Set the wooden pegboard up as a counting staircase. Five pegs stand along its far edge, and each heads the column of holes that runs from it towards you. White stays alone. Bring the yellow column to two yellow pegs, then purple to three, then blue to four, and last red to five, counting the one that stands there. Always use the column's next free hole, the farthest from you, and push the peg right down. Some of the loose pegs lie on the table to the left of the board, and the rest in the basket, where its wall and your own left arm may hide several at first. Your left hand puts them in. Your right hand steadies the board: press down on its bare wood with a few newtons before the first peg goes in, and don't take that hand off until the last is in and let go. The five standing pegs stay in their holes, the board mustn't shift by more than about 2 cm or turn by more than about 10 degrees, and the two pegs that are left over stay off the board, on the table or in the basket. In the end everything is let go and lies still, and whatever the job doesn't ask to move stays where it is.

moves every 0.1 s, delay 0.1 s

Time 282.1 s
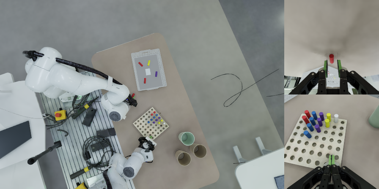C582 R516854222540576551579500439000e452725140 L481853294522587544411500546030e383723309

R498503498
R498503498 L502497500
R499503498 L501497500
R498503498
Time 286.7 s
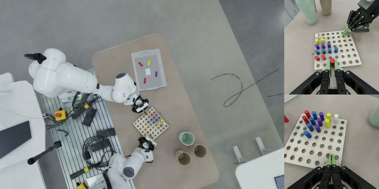C582 R516854222540576551579500439000e452725140 L507839261549563439423498437012e390725307

R499503498 L511507491494485494490
R498503499 L507506495497491495490
R498503499 L506505496498494496490
R499503498 L505504499497493496490
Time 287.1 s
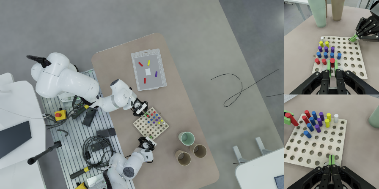C582 R516854222540576551579500439000e452725140 L510842259561556444433499426012e393726303

R499503498 L505506497497493495490
R498503499 L504506496498494496490
R498503499 L505505497499497498490
R499503498 L505504498
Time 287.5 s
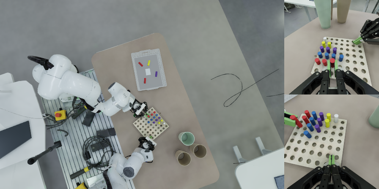C582 R516854222540576551579500439000e452725140 L512844258568551448439500421012e395727301

R498503498 L504504498
R498503499 L502502498
R498503498
R499503498
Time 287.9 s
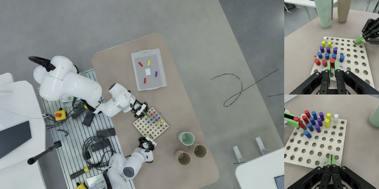C582 R516854222540576551579500439000e452725140 L513846257568551448439500421012e396728300

R498503498
R498503499
R498503498
R499503498
R498503498
R498503498 L500502500
R498503498 L500504501
R498503498 L500506501
R498503498 L500507500
R499503498 L500506500
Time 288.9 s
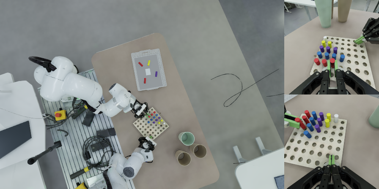C582 R516854222540576551579500439000e452725140 L513847257568551448439500420012e397728299

R498503498 L500505500
R498503499 L500505500
R498503498 L500507500
R499503498 L500507500
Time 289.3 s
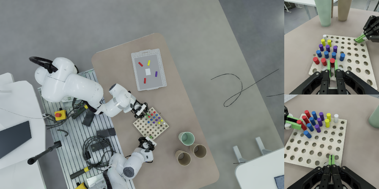C582 R516854222540576551579500439000e452725140 L512850257568551448439500421012e398729298

R498503498 L500506500
R498503498 L500506501
R499503498 L500506501e501502492
R498503498 L500504501e500502492
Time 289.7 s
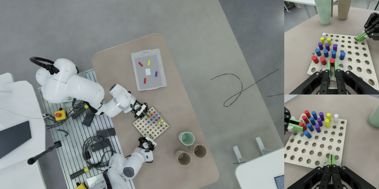C582 R516854222540576551579500439000e452725140 L513851257569550447439500421012e399730297

R498503498 L498504500
R499503498 L498504501
R499503498 L498504501
R498503499 L498504501
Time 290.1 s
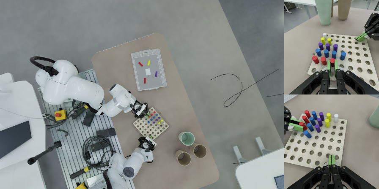C582 R516854222540576551579500439000e452725140 L513851257569550448439500420012e399730296

R498503498 L498504501
R499503498 L498504501
R498503498 L498504501
R498503498 L498502501500500500514
R499503498 L498501501500500500506
R499503498 L493496504500500500506
R498503499 L491488507
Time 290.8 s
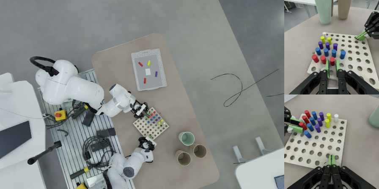C582 R516854222540576551579500439000e452725140 L512852258569551448439500420017e397729298

R498503499 L482476514499502506516
R498503498 L476468519499504512516
R498503498 L482468527500505514512
R498503498 L491482521500504509500
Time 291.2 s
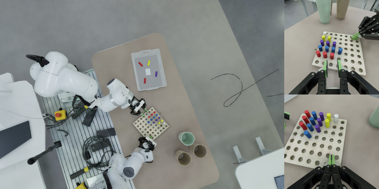C582 R516854222540576551579500439000e452725140 L505840265560558445437491423034e389725307

R498503498 L494490522500505509500
R498503498 L495492516500504507500
R498503498 L496487525501504508500
R498503498 L496492530502506509500
